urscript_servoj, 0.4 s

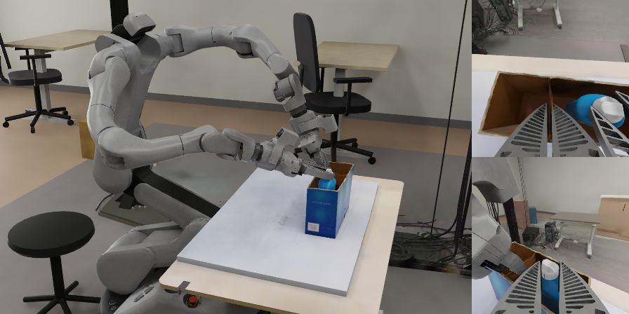R joints -45 -50 -36 -109 58 -28 -7, 699 -78 189, 80 49 -36, 52 -85 0, 33. L joints -29 7 118 -62 -161 22 54, 695 1 142, 45 4 -89, 6 -100 -1, 4. Camera 972 -1665 822, -32 88 -34, 94 34 0
servoj([-0.7856, -0.8765, -0.6276, -1.9003, 1.0049, -0.4925, -0.1217]) # right
rq_move(186) # right
servoj([-0.5053, 0.1244, 2.0551, -1.0793, -2.8032, 0.3811, 0.9464]) # left
rq_move(246) # left

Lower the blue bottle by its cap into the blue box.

servoj([-0.7904, -0.8766, -0.6282, -1.8999, 1.0028, -0.4840, -0.1154]) # right
rq_move(255) # right
rq_move(251) # left
